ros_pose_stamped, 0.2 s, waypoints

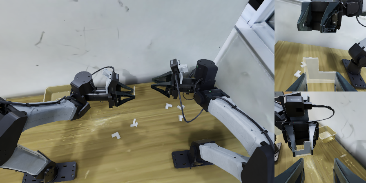R 254 -131 261, 24 96 -13, 94 -26 -20, 37. L 235 -37 224, -3 -100 -3, -97 3 24, 34. Camera -79 3 729, 54 -11 -84, -10 -99 6
right_pose: {position: {x: 0.2542, y: -0.1306, z: 0.2613}, orientation: {x: -0.635, y: -0.399, z: -0.476, w: 0.459}}
right_gripper: {position: 0.0373}
left_pose: {position: {x: 0.2346, y: -0.0365, z: 0.2242}, orientation: {x: 0.559, y: -0.451, z: 0.418, w: 0.556}}
left_gripper: {position: 0.0340}

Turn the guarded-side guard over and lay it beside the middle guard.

right_pose: {position: {x: 0.2430, y: -0.0996, z: 0.2605}, orientation: {x: -0.593, y: -0.394, z: -0.431, w: 0.555}}
right_gripper: {position: 0.0380}
left_pose: {position: {x: 0.2317, y: -0.0403, z: 0.2236}, orientation: {x: 0.563, y: -0.434, z: 0.390, w: 0.585}}
left_gripper: {position: 0.0302}
